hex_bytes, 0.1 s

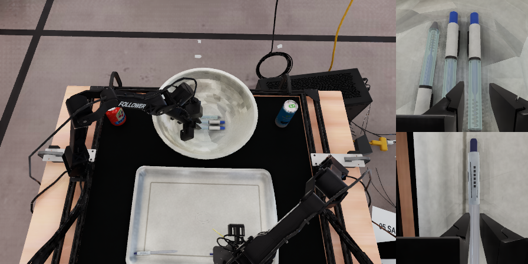R 107 994 22, -21 98 4, 1 -3 100, 8. L 5 987 496, 64 76 -2, -1 -2 -100, 21. Camera 1024, 0 90 43, 100 0 0

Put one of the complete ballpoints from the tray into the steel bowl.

800800800800800800FFF800800800800800800BCD
